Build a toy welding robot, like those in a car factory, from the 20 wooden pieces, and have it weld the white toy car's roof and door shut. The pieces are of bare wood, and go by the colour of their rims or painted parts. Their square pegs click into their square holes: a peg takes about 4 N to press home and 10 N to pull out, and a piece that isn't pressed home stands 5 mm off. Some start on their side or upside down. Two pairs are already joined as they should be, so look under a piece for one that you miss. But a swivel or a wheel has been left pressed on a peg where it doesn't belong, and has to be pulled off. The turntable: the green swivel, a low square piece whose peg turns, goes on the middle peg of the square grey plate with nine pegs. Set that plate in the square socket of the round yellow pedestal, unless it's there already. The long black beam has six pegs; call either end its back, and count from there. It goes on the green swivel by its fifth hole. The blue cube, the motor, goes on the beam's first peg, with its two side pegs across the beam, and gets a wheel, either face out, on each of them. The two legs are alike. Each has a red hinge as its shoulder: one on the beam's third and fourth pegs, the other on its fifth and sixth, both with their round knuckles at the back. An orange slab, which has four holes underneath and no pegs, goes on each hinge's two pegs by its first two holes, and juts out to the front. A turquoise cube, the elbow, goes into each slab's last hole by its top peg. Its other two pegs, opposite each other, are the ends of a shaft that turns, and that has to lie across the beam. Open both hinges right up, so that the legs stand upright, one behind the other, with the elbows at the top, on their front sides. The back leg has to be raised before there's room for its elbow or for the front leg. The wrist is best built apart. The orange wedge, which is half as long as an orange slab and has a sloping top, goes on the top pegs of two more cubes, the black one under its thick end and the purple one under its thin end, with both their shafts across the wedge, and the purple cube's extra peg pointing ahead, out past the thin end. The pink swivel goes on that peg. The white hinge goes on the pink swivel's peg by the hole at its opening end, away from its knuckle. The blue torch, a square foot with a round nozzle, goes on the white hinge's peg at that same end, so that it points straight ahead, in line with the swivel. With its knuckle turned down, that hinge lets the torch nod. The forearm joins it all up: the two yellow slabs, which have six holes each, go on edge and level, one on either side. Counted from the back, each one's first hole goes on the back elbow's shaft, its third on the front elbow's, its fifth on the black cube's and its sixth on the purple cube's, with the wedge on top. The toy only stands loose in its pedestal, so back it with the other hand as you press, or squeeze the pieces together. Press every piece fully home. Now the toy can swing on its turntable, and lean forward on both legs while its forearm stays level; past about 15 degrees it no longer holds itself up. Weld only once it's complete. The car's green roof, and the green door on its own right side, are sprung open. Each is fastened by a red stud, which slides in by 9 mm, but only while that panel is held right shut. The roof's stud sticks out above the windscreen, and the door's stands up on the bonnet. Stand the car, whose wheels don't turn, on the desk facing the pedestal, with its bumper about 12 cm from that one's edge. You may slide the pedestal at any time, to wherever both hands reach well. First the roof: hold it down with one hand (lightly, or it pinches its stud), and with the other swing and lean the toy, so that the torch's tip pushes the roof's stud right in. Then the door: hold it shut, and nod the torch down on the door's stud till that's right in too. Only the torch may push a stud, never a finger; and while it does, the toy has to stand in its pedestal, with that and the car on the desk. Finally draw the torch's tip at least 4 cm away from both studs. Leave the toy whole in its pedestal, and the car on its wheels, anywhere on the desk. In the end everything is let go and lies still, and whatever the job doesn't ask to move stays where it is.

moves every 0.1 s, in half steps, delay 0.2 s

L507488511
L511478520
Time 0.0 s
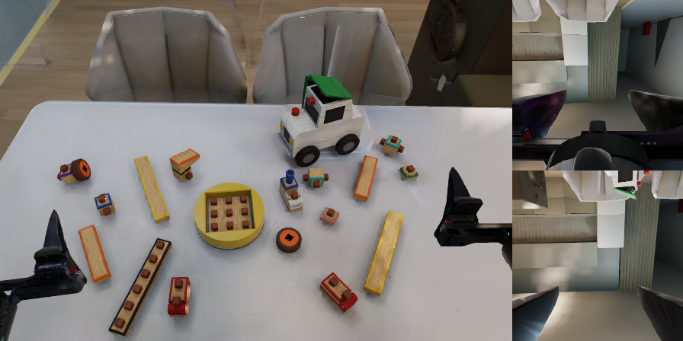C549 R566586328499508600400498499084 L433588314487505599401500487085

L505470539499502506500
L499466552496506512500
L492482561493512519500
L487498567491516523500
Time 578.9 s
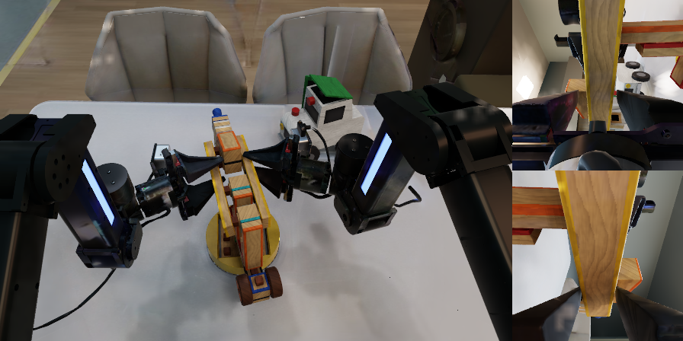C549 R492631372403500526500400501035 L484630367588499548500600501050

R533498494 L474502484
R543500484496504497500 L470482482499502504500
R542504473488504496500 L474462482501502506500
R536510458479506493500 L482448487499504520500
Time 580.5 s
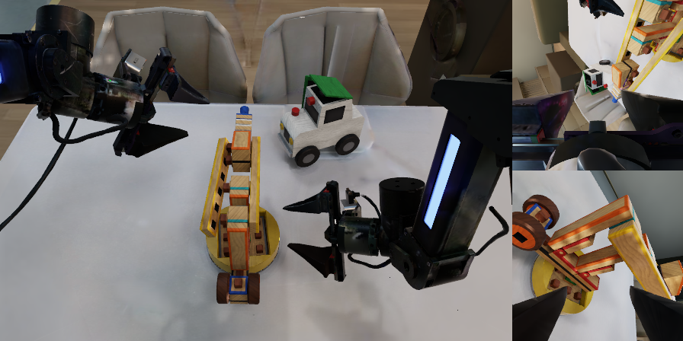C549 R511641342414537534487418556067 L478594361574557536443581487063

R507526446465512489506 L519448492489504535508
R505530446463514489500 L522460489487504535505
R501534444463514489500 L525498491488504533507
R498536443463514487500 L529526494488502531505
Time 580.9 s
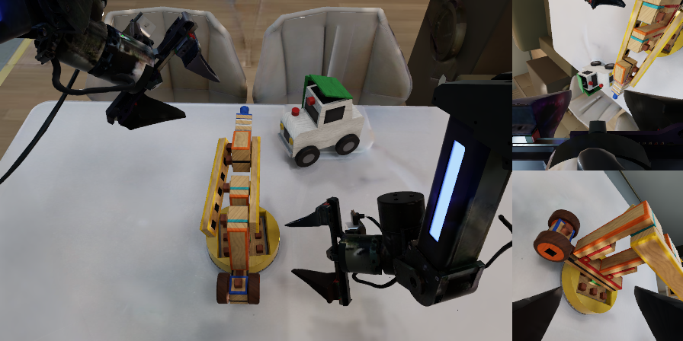C549 R512645333418548532487430570077 L481584360562572531428568485072

R491536458469512490500 L527552498487502535508
R486536470475512493500 L520560501489502537506
R481532489486508496500 L512568502491502539500
R475526503494506497500 L508572503491502539500
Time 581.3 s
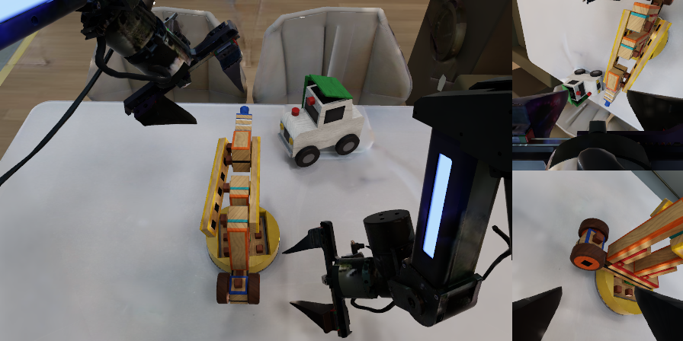C549 R510651323423559526487446583077 L487590359547585523415551483081

R485516508 L504546503492502527500
R496508503 L502544502493502525500
R502504500 L501550504492502531500
L502568502491502539500
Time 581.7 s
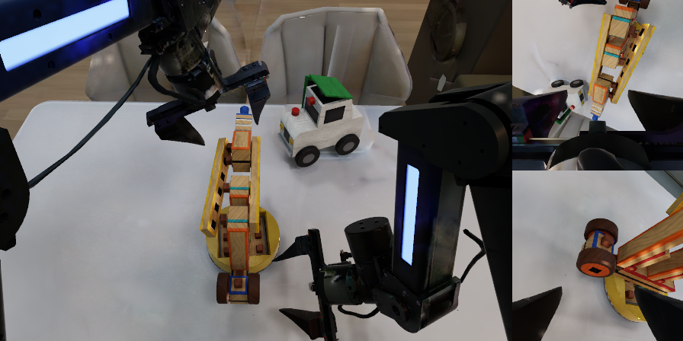C549 R506655323425561525488449585077 L489602359529594517407532483082

L502566498489502539500
L498540500495500526500
L494532499496500518500
L496530503498500514500
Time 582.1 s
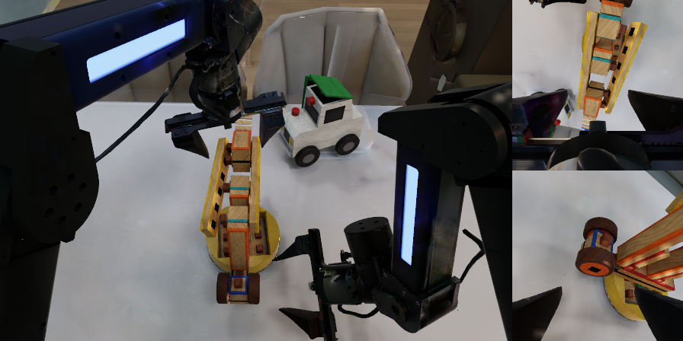C549 R507655323425561526488449585077 L490613360509599511402511485082

L496534501496500514500
L498526502499500510500
L498516502499500508500
L497514504
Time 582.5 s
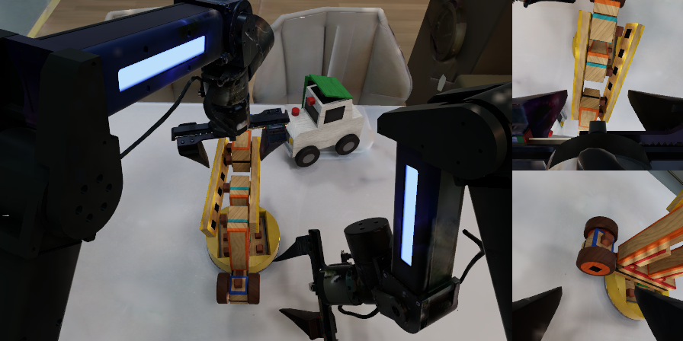C549 R507655323425561526489450586077 L490619360502600509401503486082

L500518502
L499516504
L497518504
L498520502
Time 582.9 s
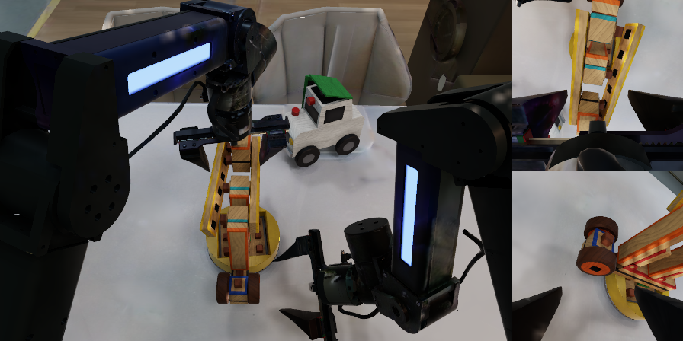C549 R507655323425561526489450586077 L490622360500600508401501486082

L498514502
L496508499
L496504499
L496504499
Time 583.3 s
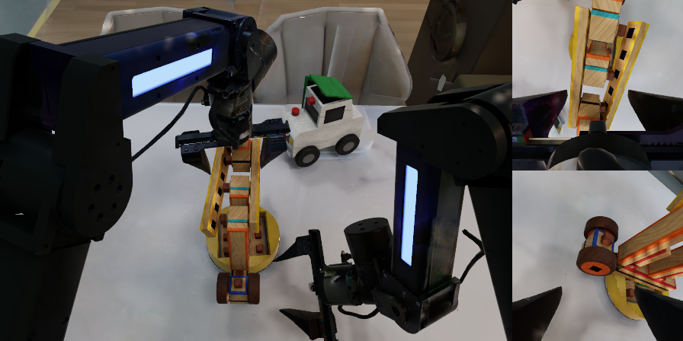C549 R507655323425561526489450586077 L490624360500600508401501486082

hold
hold
hold
hold
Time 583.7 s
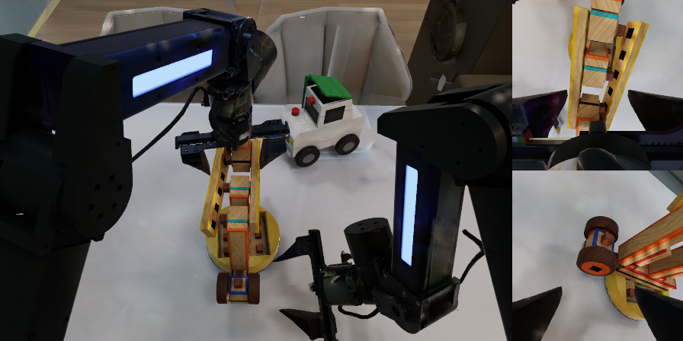C549 R507655323425561526489450586077 L490625360500600508401501486082

hold
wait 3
L502504502500504500500
L503508504500508498500
L505514507500516498500
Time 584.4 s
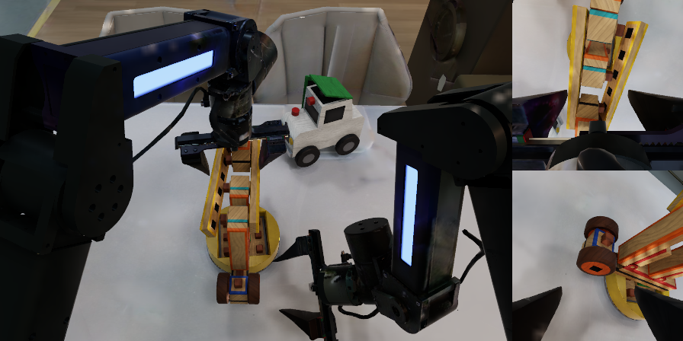C549 R507655323425561526489450586077 L490625360499600508401500486082

L507518507500520498500
L505520505500514498500
L504518503500508498500
L502518500
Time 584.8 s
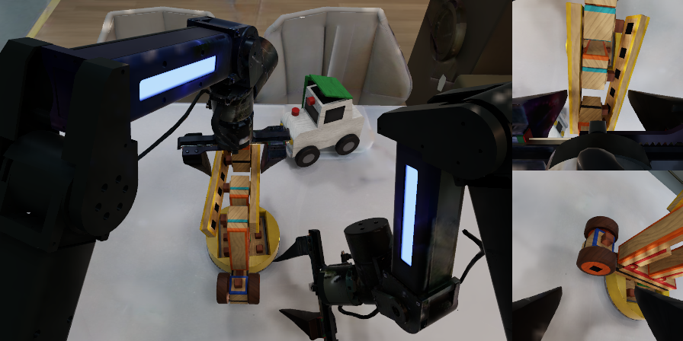C549 R507655323425561526489450586077 L490628361499600508400500494082

L502518500
L502512500
L502510500
L502514500
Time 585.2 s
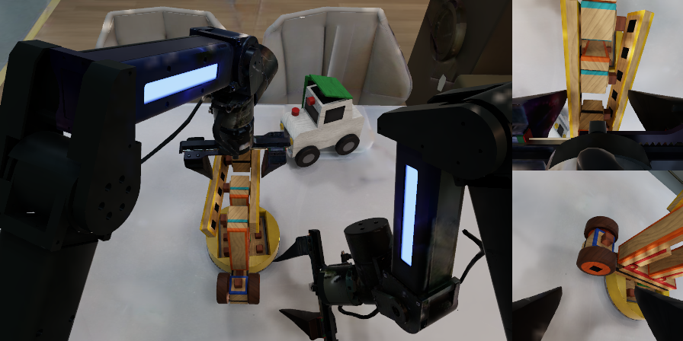C549 R507655323425561526489450586077 L490631361499600509400500496082

L502512500498502498460
L502508498498502498460
L498506498498500500460
L493504495497500504460
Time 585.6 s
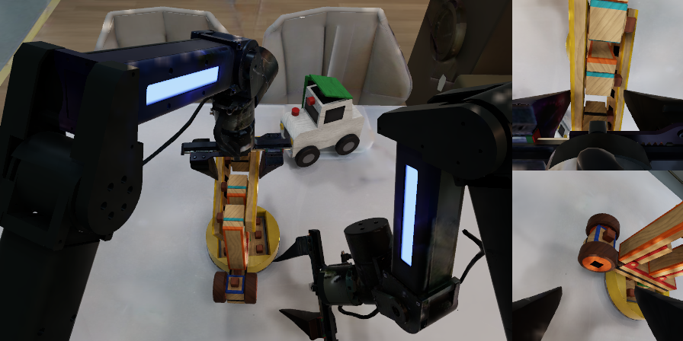C549 R507655323425561526489450586077 L492632362501600509400502496060

L490504497497500504460
L490504497497500504460
L490504497497500504460
L490504497
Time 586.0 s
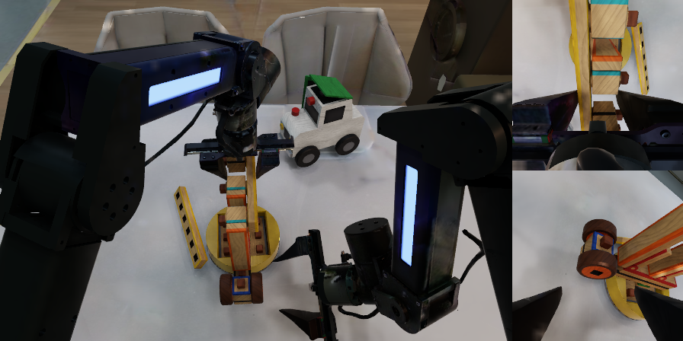C549 R507655323425561526489450586077 L492632362502600510400502497049

L490504497
L490504497
L492504497
L492502497
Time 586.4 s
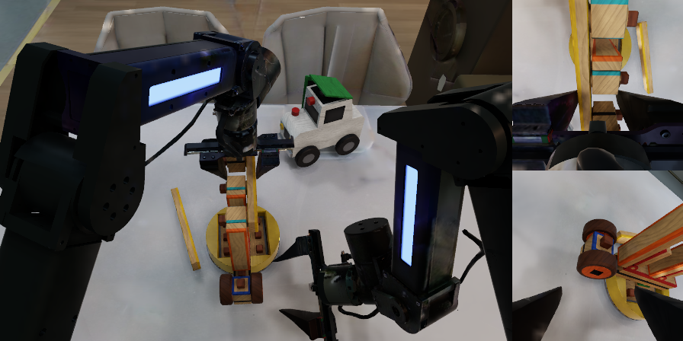C549 R507655323425561526489450586077 L492632362502600509400502497049

L492502497
L492502497
L492502497
L492502497
L492502497
L494502497
L494502497
L494502497
L494502499
L496502499
L496502499
L496502499
L496502499
L496502499
L496502499
L496502499
L496500499
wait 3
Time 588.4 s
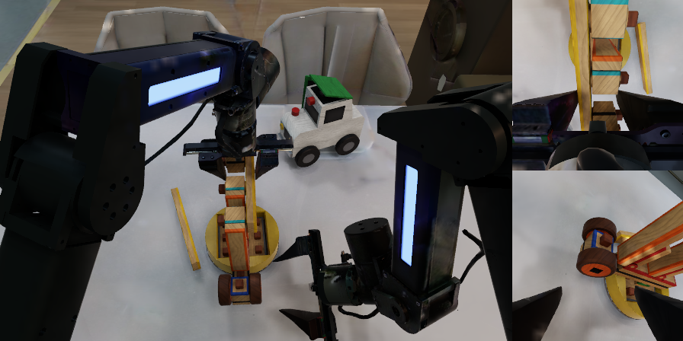C549 R507655323425561526489450586077 L492632362501600509400502497049

hold
hold
R500500502 L500500500500500500536
L500500500500500500536
L508498503501500496529
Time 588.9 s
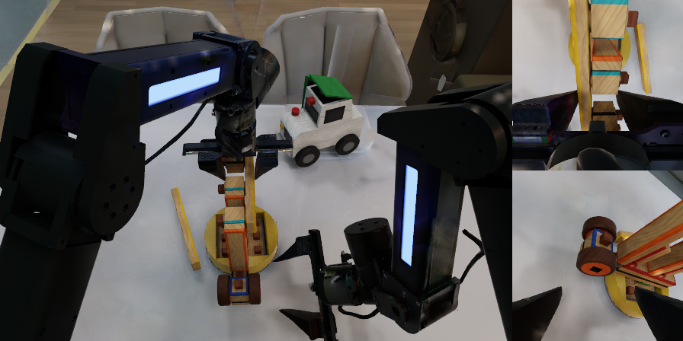C549 R507655323425561526489450586077 L491632361500600509400500497051

L533488512506500485510
L537486513506502483500
L531486512506500485500
L521476507505500491500
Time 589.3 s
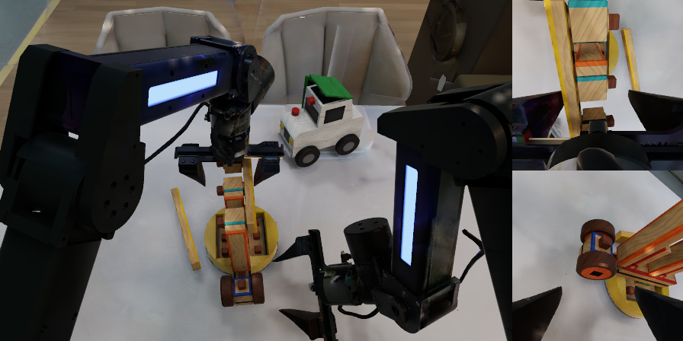C549 R507656323425561526489450586077 L487634360495600506400495496083

L516466504503500492500
L512454500
L507448493
L507464493
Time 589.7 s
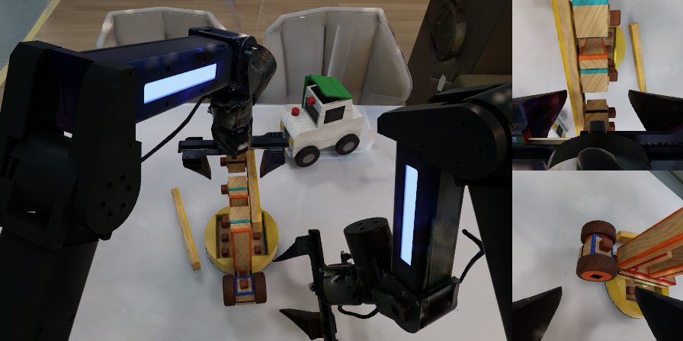C549 R507656323425561526489450586077 L490630362499600508400500496083

L503470492
L499474490499502496500
L497470492501502494500
L499490496501502494500
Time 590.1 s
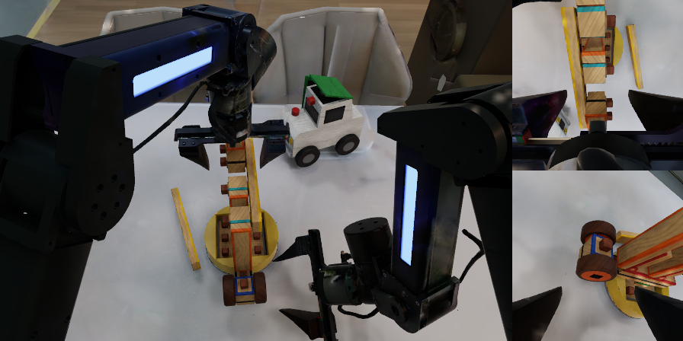C549 R507656323425561526489450586077 L490624361499600508400500496083

L497512496
L500516498
L504512503
L506514503
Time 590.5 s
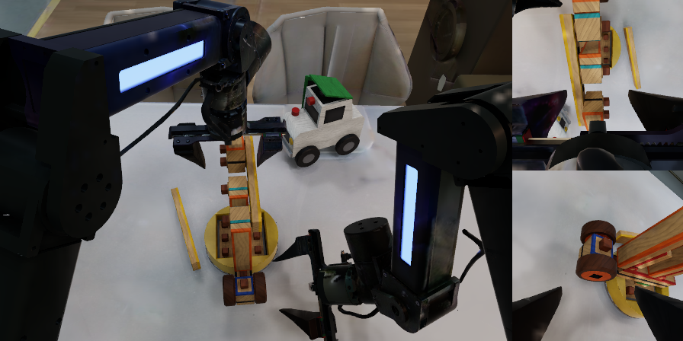C549 R507656323425561526489450586077 L488621360500600508400501497083

L506518501
L508518501
L506514501
L506510499
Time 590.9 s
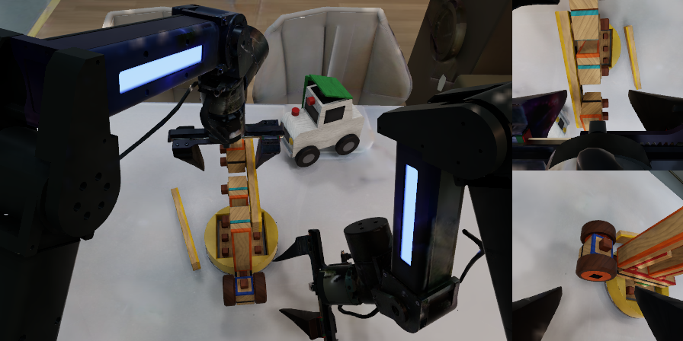C549 R507656323425561526489450586077 L488623360501600509400501497083

L506506499
L506506499
L506506499
L506506499
L504504499
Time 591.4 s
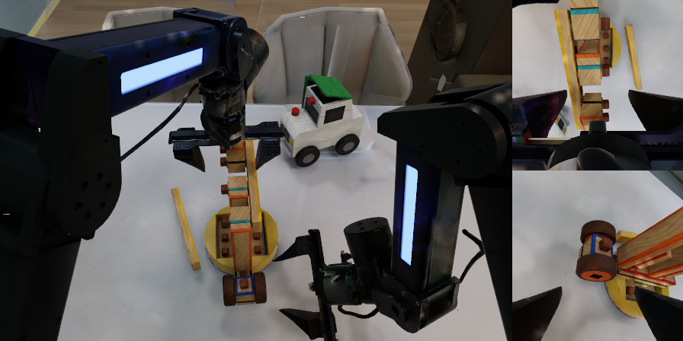C549 R507656323425561526489450586077 L488624360501600509400501497083

hold
hold
hold
hold
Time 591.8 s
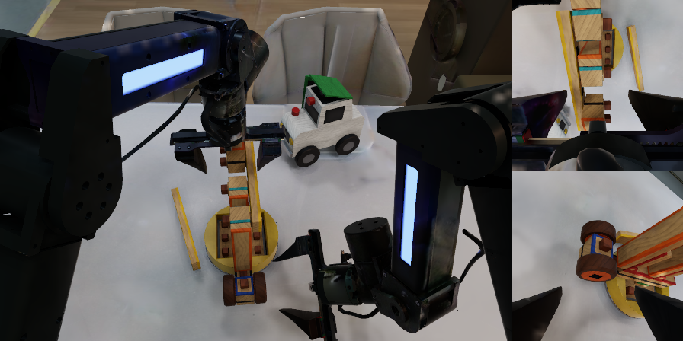C549 R507656323425561526489450586077 L488625360502600508400502497083

L504510501500496502500
L508520503499492504500
L508516503499492504500
L503510506502494502500
L501508508
L501512508
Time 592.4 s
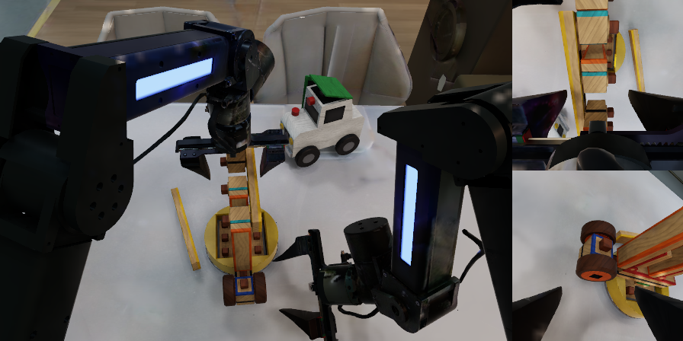C549 R507656323425561526489450586077 L490628360501600507400501495083

L499514506
L497510504
L498512502
L498514502
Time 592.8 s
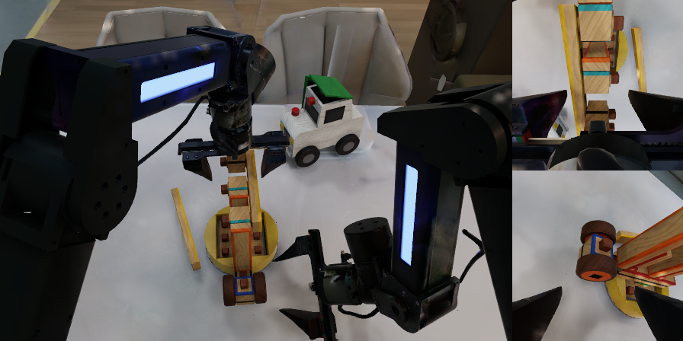C549 R507656323425561526489450586077 L490630361501600508400502494083

L498512502
L498504502502498502460
L498500502502498502460
L498498502502498502460
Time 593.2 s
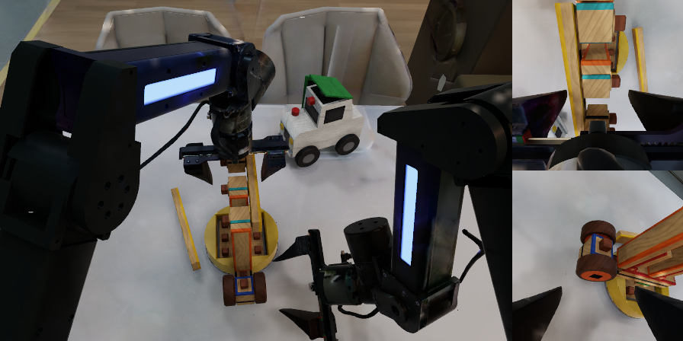C549 R507656323425561526489450586077 L490633361501600507400501494083

L492498501499496504460
L492498499499498504460
L490500499499498504460
L492498499499498504460
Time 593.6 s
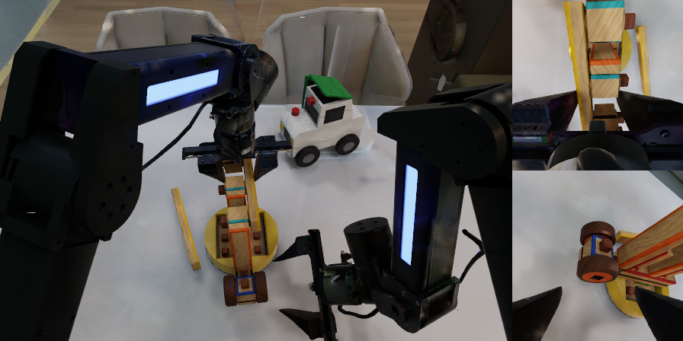C549 R507656323425561526489450586077 L492633361502600509400502494049

L492500499
L492500499
L492500499
L494500499
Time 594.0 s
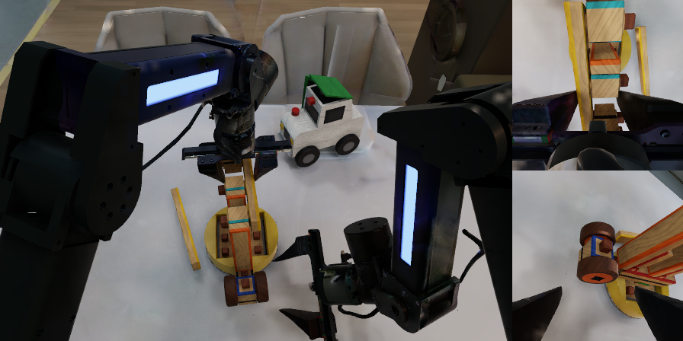C549 R507656323425561526489450586077 L491633361501600509400502493049

L494500499
L494500499
L494500499
L494500499
L494500499
L494500499
L496500499
L496500499
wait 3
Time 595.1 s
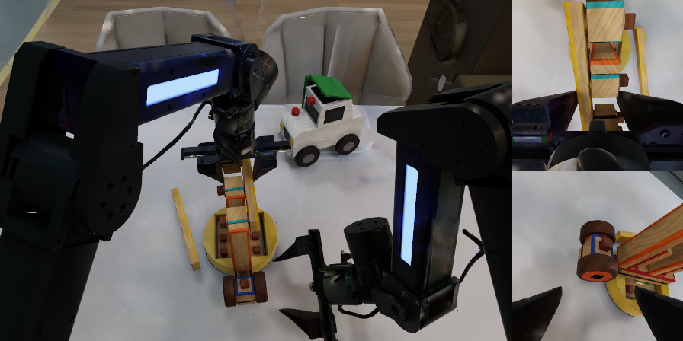C549 R507656323425561526489450586077 L491633361500600508400501492049

hold
hold
R500494512502498502500 L500500502500500500536
R499488524506498503500 L502500500500500498536
R499480536517492506500 L506500501501500496529
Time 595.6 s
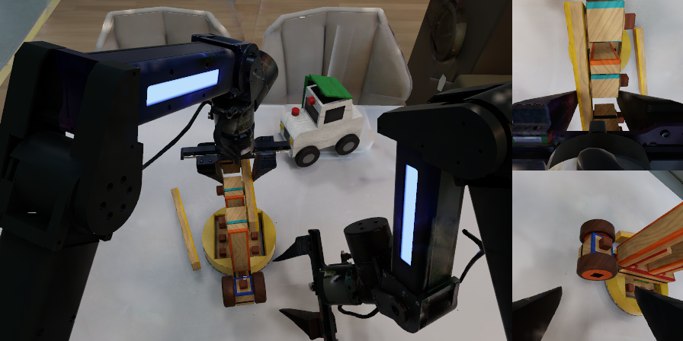C549 R507655323425561526489450586077 L490633361499600508400500492051

R499478540527486510500 L522500503501502490510
R500474546533484510500 L526498503502502488500
R500472546537482513500 L524498501501502490500
R502472547537482513495 L516482500501502494500
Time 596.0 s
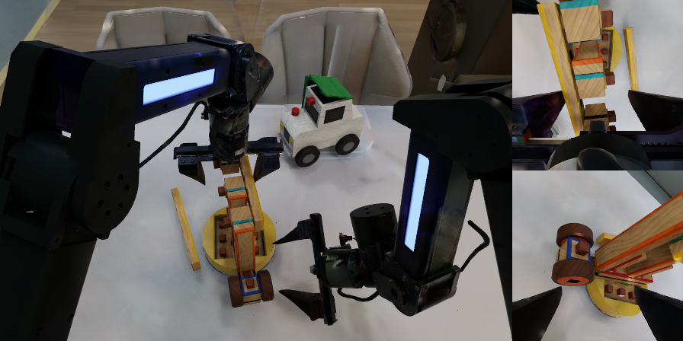C549 R507652331421554529488441580077 L487633361496600508400497491083

R502472547537482513495 L508466497
R500472544537480513492 L499446494
R502470545539480513494 L493438489
R501474538535482513492 L473444478
